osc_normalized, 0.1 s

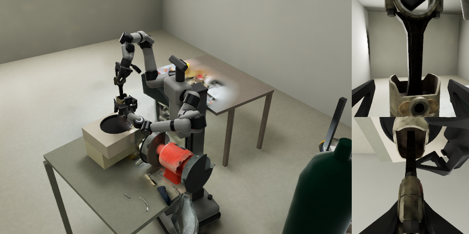R 425 -11 496, 48 5 -87, -11 99 -1, 21. L 424 13 388, -4 -93 36, -100 4 -1, 89. Base. Camera 908 1512 1316, -40 -72 -56, -87 49 0

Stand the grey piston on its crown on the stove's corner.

[0.000, 0.000, 0.000, 0.002, -0.001, -0.003, 1.00, 0.020, 0.098, 0.003, 0.000, 0.000, 0.000, -0.99, 0.000, 0.000, 0.000]
